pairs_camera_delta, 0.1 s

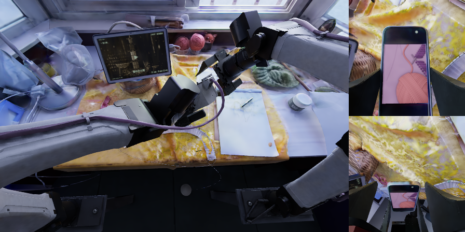R 116 -118 533, -39 16 91, 55 83 9, 86. L 15 -44 504, 39 -35 85, 52 84 11, 81. Camera 547, 2 -44 -90

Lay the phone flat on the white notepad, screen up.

R: position x=+0 y=+0 z=+0 grip=+1 | L: position x=+2 y=-10 z=-11 rotation rx=+1.3 ry=+1.2 rz=-1.4 grip=-42
